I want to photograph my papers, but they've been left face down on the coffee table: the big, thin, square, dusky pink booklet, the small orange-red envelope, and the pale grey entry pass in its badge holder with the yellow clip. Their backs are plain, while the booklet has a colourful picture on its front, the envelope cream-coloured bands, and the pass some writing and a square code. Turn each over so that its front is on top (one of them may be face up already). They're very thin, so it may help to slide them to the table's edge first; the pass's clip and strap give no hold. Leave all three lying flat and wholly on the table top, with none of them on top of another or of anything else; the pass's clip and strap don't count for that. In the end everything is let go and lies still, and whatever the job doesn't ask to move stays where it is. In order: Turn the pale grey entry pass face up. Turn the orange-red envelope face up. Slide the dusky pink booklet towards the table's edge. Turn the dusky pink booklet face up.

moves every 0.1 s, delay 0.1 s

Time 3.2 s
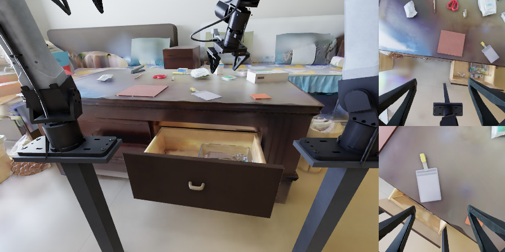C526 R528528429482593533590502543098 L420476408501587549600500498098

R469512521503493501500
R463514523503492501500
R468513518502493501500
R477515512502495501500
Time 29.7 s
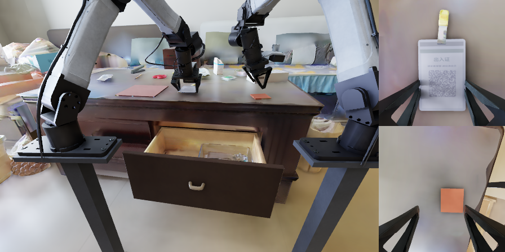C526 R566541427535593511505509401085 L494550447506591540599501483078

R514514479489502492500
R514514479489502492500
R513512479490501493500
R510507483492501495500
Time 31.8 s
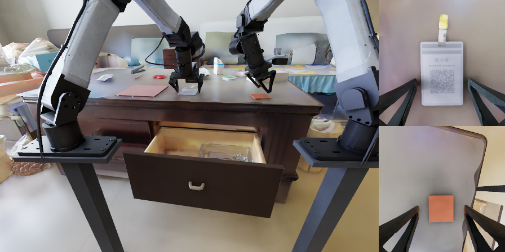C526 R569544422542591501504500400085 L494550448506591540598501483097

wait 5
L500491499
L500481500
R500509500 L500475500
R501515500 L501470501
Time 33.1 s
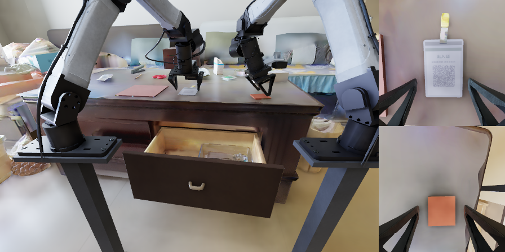C526 R569548422542591501504499400085 L493547446503593536598503483097

R500512499 L503466505505500497500
R501511498 L505463506505500496500
R501512497 L504463506506500496500
R501512497 L504463505506500496500
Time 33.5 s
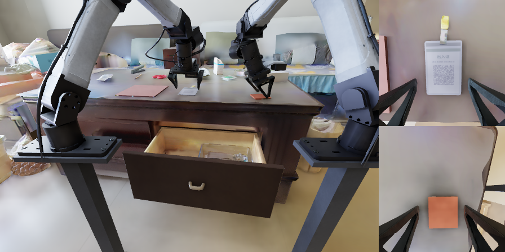C526 R569549422541591502504500400085 L493545446503593536598503483097

R501511497 L503466505505500496500
R501509497 L504466505506500496500
R501507497 L504467506506500495500
R501506497 L504469506506500495500
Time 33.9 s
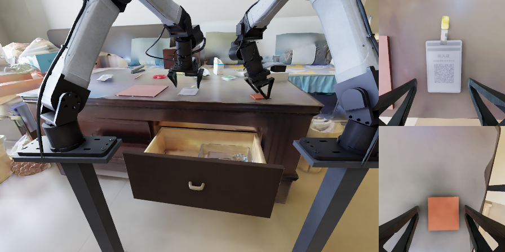C526 R569551422541591502504500400085 L493544446502594535598504483097

R501505497 L504469506506500495500
R500503499 L505469506507500495500
R500503499 L505470505506500495500
R500503499 L504476505505500496500
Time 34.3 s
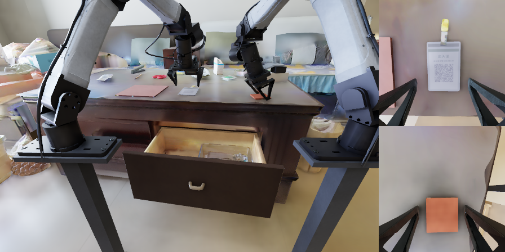C526 R569551422541591502504500400085 L493540446504593537598503483097

R500503499 L503487504503500498500
R500503499
R500503499 L500506499
R500503499 L499507499
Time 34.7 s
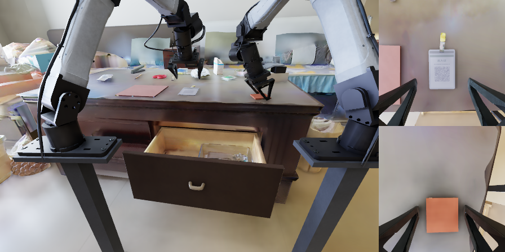C526 R569551422542591502504500400084 L494535448506591541598501483097

R500503499 L499506499
R500503499 L499506499
R500503499 L499506499
R500503499 L499506499
R500503499 L499506499
R500502499 L499506499
R500503499 L499506499
R500502499500500500495 L500506499
R500501500500500500495 L500506499
R500501499500500500494 L499505499
R500501498499500500494 L499505499
R500500497499500500494 L499505499
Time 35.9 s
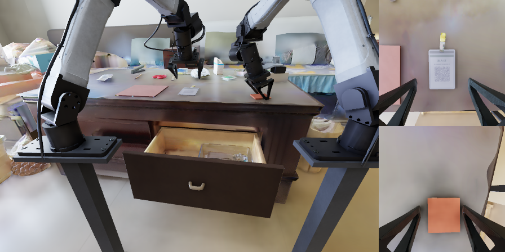C526 R569551423542591503504502400076 L494535448506591541598501483097

R500500496498500500494 L499505499
R500500496498501500494 L499505499
R500500496498501500494 L499504499
R500500496498501500494 L500502499
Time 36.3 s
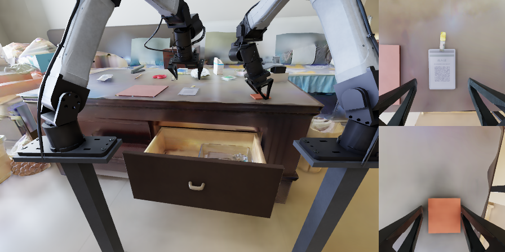C526 R570551423542591503504502400069 L494536447506592540598501483097

R500500496498501500494 L500501500
R500500496498501500494
R500500496498501500494
R500500496498500500494
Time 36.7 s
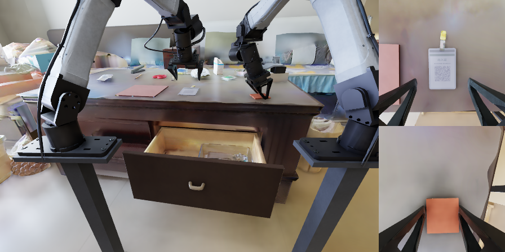C526 R569551423542591503504502400061 L494536447506592540598501483097

R500500497498500500494
R500500497498500500494
R501500497498500500494
R501500497498500500495
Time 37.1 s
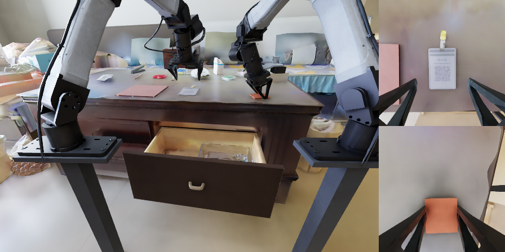C526 R569551423541591503504502400057 L494536447506592540598501483097

R500500497498500500495
R500500497498500500507
R500500498
hold
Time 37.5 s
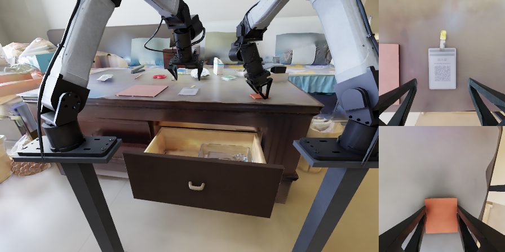C526 R569551422541591501504500400057 L494536447506592540598501483097

hold
R498488501 L501497500500499494495
R496476501 L502494499499499488495
R493463502502499500500 L505490498498499483494
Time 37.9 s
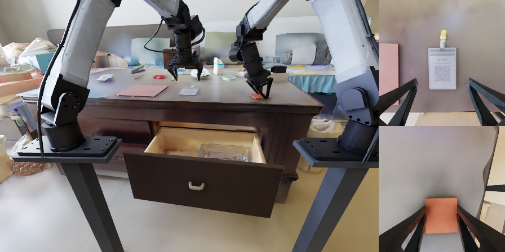C526 R569550420541591498504496400057 L493539446506592538598500482093

R490452507506499501500 L507479501500498478494
R484453512512495505500 L510467504502497475494
R477454515517490510500 L513459503503498473494
R471457519522486514500 L516456504504498472500
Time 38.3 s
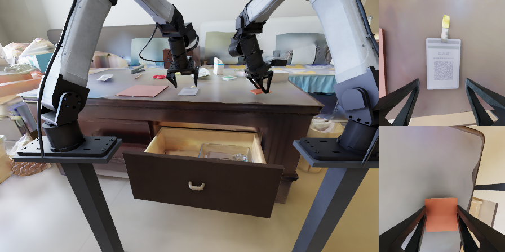C526 R567544420539592497505495400057 L492542444518593533598486486085

R468461524526484517500 L516457503504499472500
R466467531529483519500 L515460502503499473500
R463470536531483520500 L515460502503499473500
R461469539532482520500 L515459503503499472500
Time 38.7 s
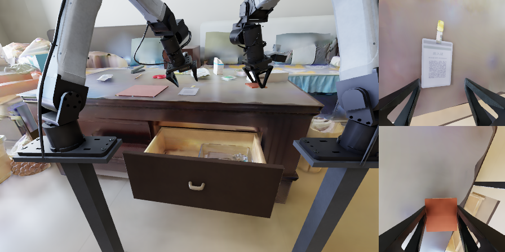C526 R561540420524596512517507402057 L493540444534588532594467490084

R459465542533482521500 L515457502503499472500
R458461543534482522500 L515456503504499472500
R458458543535482522500 L515455503504499472500
R458456543536482522500 L515454503504499472500
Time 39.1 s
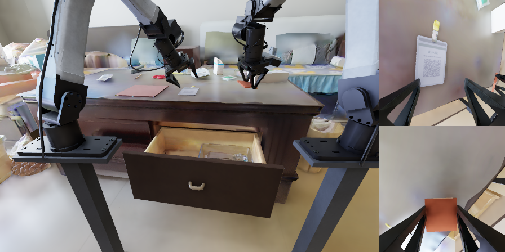C526 R553540423504596527528525407057 L494538443549581532586450495084

R458453543536482522500 L515453503504500472500
R458450544537482523500 L514452503505500472500
R458447544538482523500 L514452502505500472500
R466447540533486519500 L513454503506501477500
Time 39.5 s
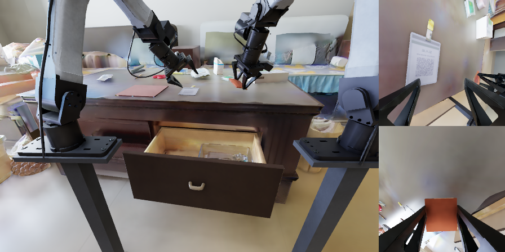C526 R543540427480589540535545418057 L496536442564570532574432500084

R468444540534487519500 L513453503506501477500
R467440541535487520500 L512452503506501476500
R466441539537485522500 L510452501505501474500
R472441535534489518500 L509454503506501479500
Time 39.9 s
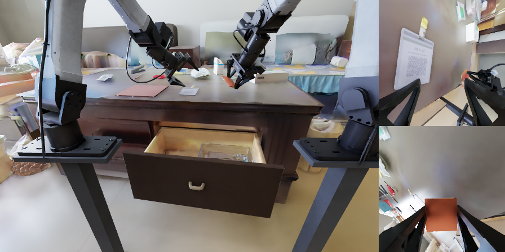C526 R538539430465581547535557426057 L497535441572561532564423503084

R471438536535488519500 L509452503507501478500
R468437536536487520500 L510450502507501477500
R474440533533489517500 L508454501507502481500
R473443532533488518500 L508453502507502480500
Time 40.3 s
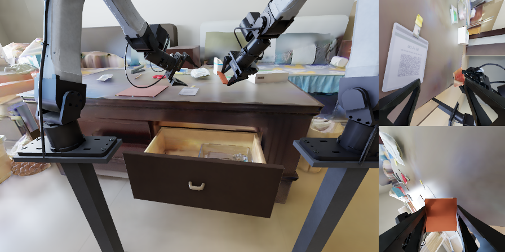C526 R531535434449568553532572438057 L498533441579551534552415507084

R471446531533487519500 L508451502508501478500
R468449530534485521500 L507453499506501475500
R466448528535484522500 L506454499506501474500
R466442528537484523500 L507452500507501474500
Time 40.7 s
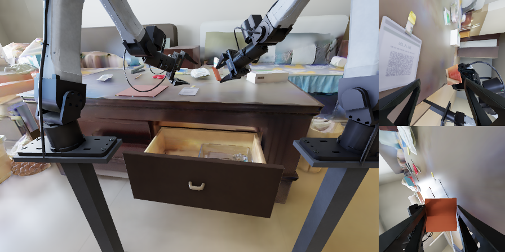C526 R524534439435553554527583451057 L500529441585538536538408509084

R468438526537485523500 L507454500507502475500
R471436523536486522500 L506461499506502478500
R475434521534488521500 L505468499505502481500
R482432519531492517500 L503473499504503486500
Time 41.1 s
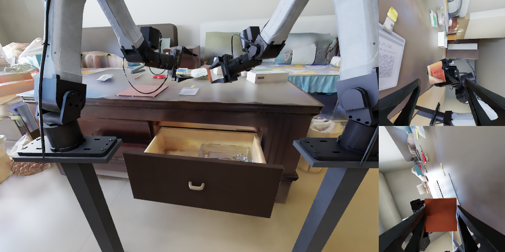C526 R517535442421536550518591463057 L501523441590521539520402508084

R488432517529495513500 L503475499505503490500
R489433515528496513500 L502477498505503490500
R488437516528495513500 L502479497505503490500
R488442515527495513500 L502482496504503490500
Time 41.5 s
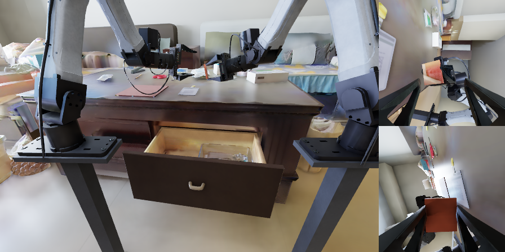C526 R514530445416525549512595472057 L502520442591514540511401508084

R488444514526495513500 L502482496504503491500
R488443512526495513500 L502481496504503490500
R488441512527495513500 L502480496504503491500
R491442509526496511500 L502483496504503493500
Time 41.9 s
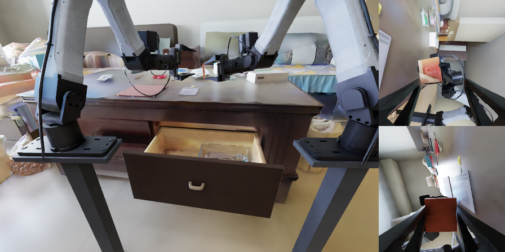C526 R511530447414518547508597476057 L502519442591509540506401509084

R493444507524497510500 L502484496505503495500
R495445505522498508500 L502484496505503496500
R496447506521499508500 L502487496505503497500
R496449506521499507500 L502488495504503497500
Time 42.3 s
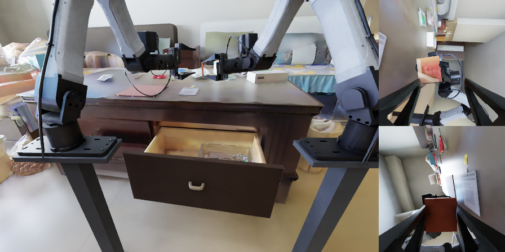C526 R511529447412515546506598479057 L502518442591506540503400508084

R496449506521499507500 L502490496504503498500
R497453505520500506500 L501493497503502498500
R498459503517500505500 L501495498
R499466501514500505500 L500497499
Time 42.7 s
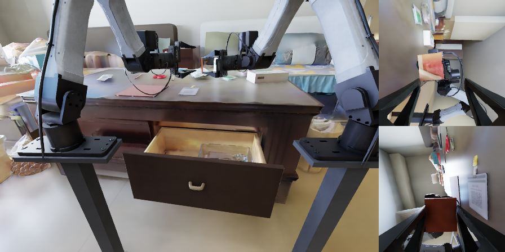C526 R510523448412509546503599486057 L502515441592502538501400504084

R499470501512500504500
R499474500511500503500
R499478500508500502500
R499483500506500502500
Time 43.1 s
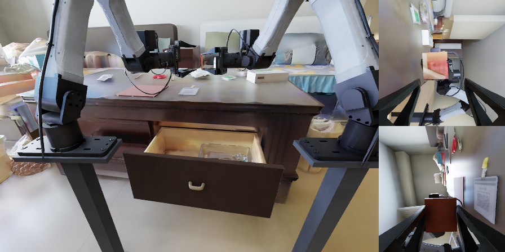C526 R510520449412504547501600493057 L502515441592502538501400504084

R500488500504500501500
R500494500
hold
R500503500
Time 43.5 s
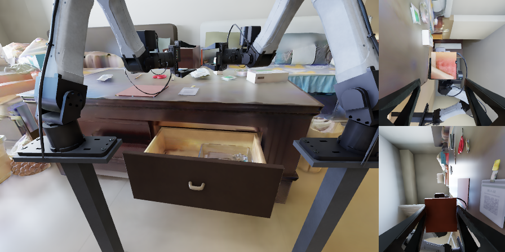C526 R510516449412500547499600497057 L502515441592502538501400504084

R500503500
R500503500
R500503500
R500503500
R500503500
R500503500
R500503500
R500503500
R500503500 L504499502500501500500
R500503500 L509498504501502500500
R500503500 L513496506502503500500
R500503500 L515495509503504500500
R500502500 L514495507502504500500
L515497504501504501500
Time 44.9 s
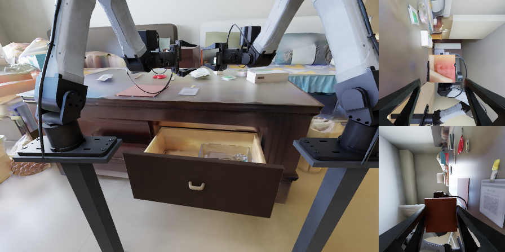C526 R510516449412501547499600497057 L504514443593501537500400502084

L515500502501503501500
L516501503500503501500
L516501504
L515500505
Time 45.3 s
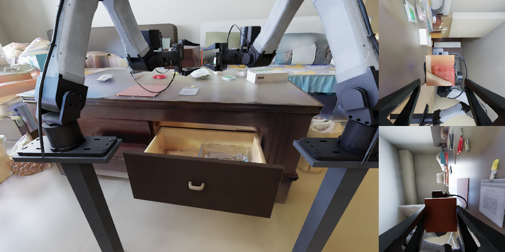C526 R510516449412501547500600496057 L507514443594501535500400502084

L514499506
L511500505
L509500505
L507500505501500501495
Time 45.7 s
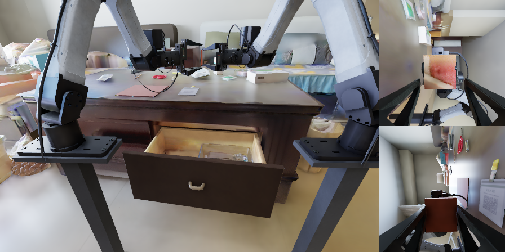C526 R510516449412501547500600496057 L509514443594501534500400502084

L506500505501500501495
L506500505501500501494
L506500505501500501494
L505500504501500501494
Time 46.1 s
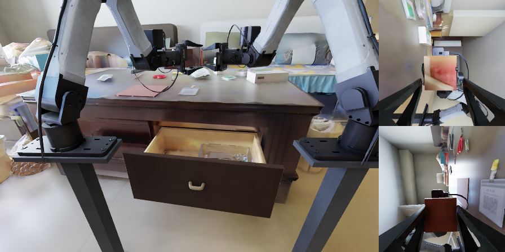C526 R510516449412501547500600496057 L510514444594501534500400503076

L503500502501499501494
L501501502501499501494
L500500502501499500494
L499499502501499500494
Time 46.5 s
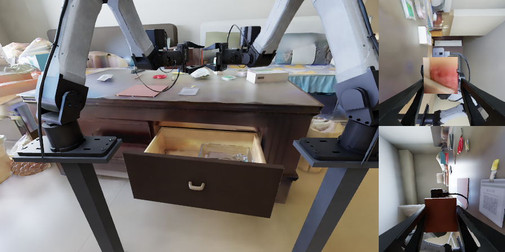C526 R510516449412501547500600496057 L511514444594502534501400502066

L499499501500499500494
L500498501500500499494
L500499500500500499495
hold
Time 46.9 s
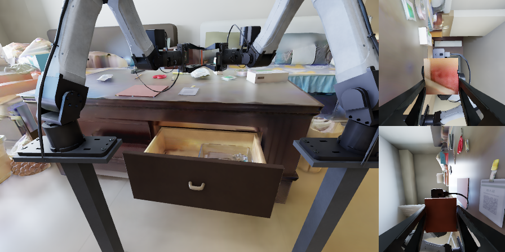C526 R510516449412501547500600496057 L511515444594502534502400502059

L500498500
L500498500
L500498500
L500498500501500499495
L500498500501500499495
L500497499501500499494
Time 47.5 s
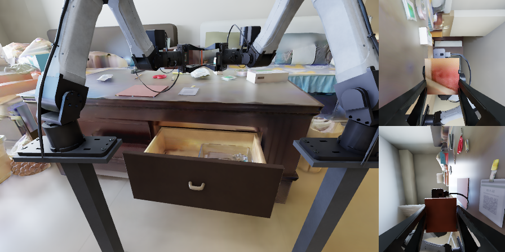C526 R510516449412501547500600496057 L511515444594502534502400502057

L500497500501500500495
L500497500501500500495
L500497500501500500507
L500497500
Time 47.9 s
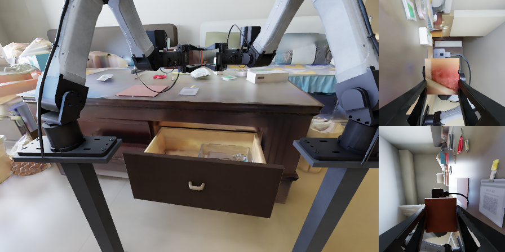C526 R510516449412501547500600496057 L511515444594502534501400502056

L500497500
L500497500
L500497500
L500498500
L500498500
L500498500
L500498500
L500498500
L500498500
L500498500
L500498500
R500500500500500500527 L500498500
R500500500500500500527 L500498500
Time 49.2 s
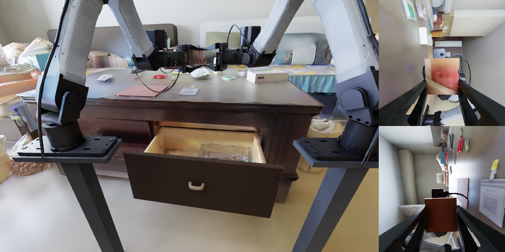C526 R510516449412501547500600496067 L511515444594502534501400502056

R500500500500500500516
hold
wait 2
R514500493 L489501499500500502500
R527500486501500498500 L478502499500500504500
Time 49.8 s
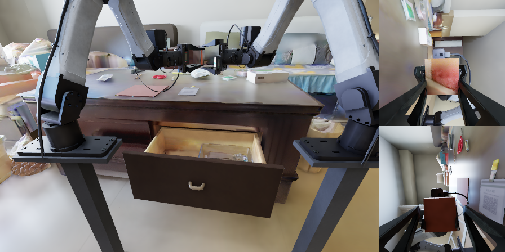C526 R511517448412502547500600495083 L510514445594502535502400500056

R538499479 L469504499500501507500
R532493484504499499500 L471506497499501507500
R530489484507496492500 L485515492498503514500
R529490482509493485500 L501524486498505520500
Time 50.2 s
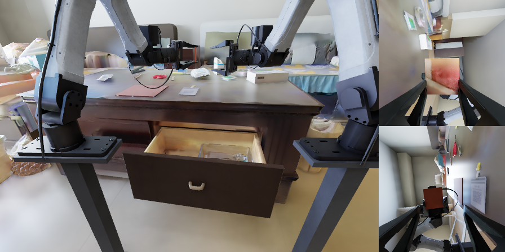C526 R521517445413504549503600496083 L503512448592504538507400495056

R532493479509491478500 L510530483497505526500
R534499480508491475500 L514528485499505529500
R531510478505490473500 L514527488500504530500
R528515478503490472500 L511528489500503531500
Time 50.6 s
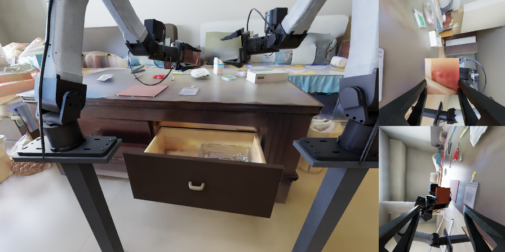C526 R532511441413517546524596510083 L508516444591525534530405492056

R529513478503490472500 L508531489499501532500
R530510477503490473500 L506533488499501533500
R531508477503490473500 L505531487500501533500
R532508476503491473500 L504530488500501533500
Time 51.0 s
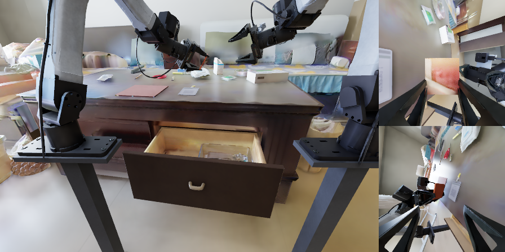C526 R543510437418538542550584522083 L514521443579550534557419486056

R534508476503492472500 L503532488500500533500
R535507476503492472500 L502536489499500534500
R535505476504492472500 L501542489498500535500
R535504477504492472500 L499549489496499536500
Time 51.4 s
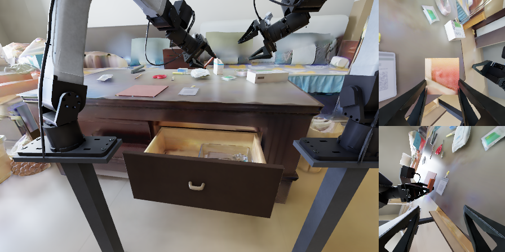C526 R553510434427554541567568531083 L519520442567564538573435479056

R535504476504492472500 L497553488495499537500
R536502477504493472500 L495552487496498537500
R537501478504493473500 L494549487497498537500
R537500479504493473500 L493546487497498537500
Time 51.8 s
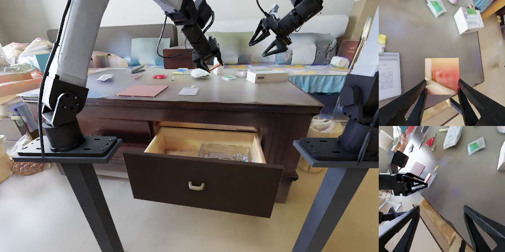C526 R565509429442570543581542541083 L525526440544580540590463476056

R537499480505493473500 L492547488498498537500
R537498480505494472500 L491549488498498538500
R531498482503495477500 L485554488496498532500
R524500485501496482500 L480555489495498525500
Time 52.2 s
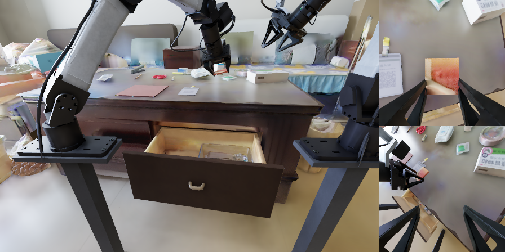C526 R574507425458578547586516549083 L530533438524587543595486474056

R518503488499497488500 L475552490494497519500
R514504490498498491500 L478546492494497515500
R512503491498499493500 L480545492494497513500
R509502491498500495500 L481547492494497512500
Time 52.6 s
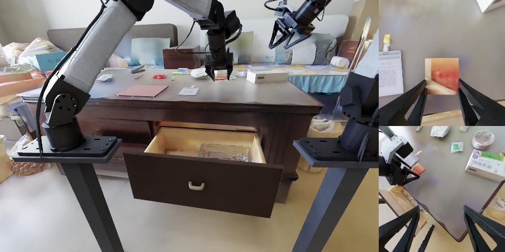C526 R578507425464581547585507552083 L529536438519588544596492474056

R508502491498500496500 L482547492493498512500
R508503491497500497500 L484545492494498511500
R507504491497500497500 L486543492494498510500
R507505490496500497500 L486541493495498509500
